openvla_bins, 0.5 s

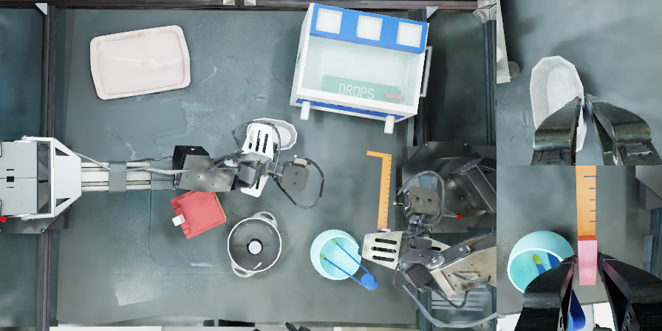R 267 151 732, -1 -3 100, 99 16 2, 18. L 52 -38 826, 42 -23 88, -17 93 32, 2. Camera 861, 3 -6 -100

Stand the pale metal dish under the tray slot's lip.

128 128 128 128 128 128 0 184 127 136 128 128 127 0
